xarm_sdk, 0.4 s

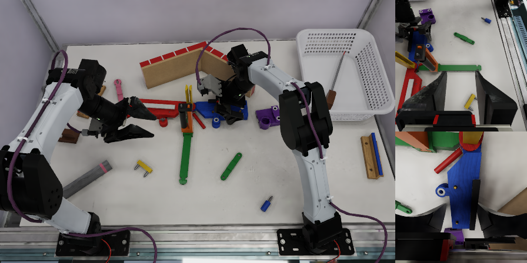R 418 -85 19, -2 48 -87, 100 2 -2, 80. L 255 137 203, -5 -64 -77, -100 8 0, 50. Camera -177 -14 929, 50 3 -87, 0 -100 -3
right.set_servo_cartesian([418.4, -84.9, 19.3, -178.8, -29.0, 90.4])
right.set_gripper_position(766)
left.set_servo_cartesian([254.8, 136.8, 203.1, -179.8, -39.8, -94.5])
left.set_gripper_position(474)

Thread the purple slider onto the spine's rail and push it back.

right.set_servo_cartesian([420.6, -82.4, 20.9, -179.3, -29.6, 90.7])
right.set_gripper_position(765)
left.set_servo_cartesian([254.9, 136.8, 203.2, -179.9, -39.8, -94.3])
left.set_gripper_position(481)
